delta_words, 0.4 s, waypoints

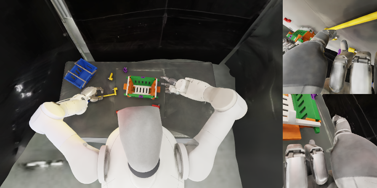R 143 1088 461, -88 25 41, -17 -96 23, 69, tips -58 -55 201, -55 -138 201, -25 -77 96, -5 -80 91, 13 -87 82. L -292 1166 391, 52 85 9, -17 0 99, 19, tips -43 81 194, -42 108 194, -25 77 98, -4 79 93, 14 85 83. Camera 1210, 0 95 32, 100 0 0

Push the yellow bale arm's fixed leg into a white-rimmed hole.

R right 0 tipaway 0 open 2t500500500i500500500 L right 11 down 35 away 1 ccw 1 open 3t500500500i500499500
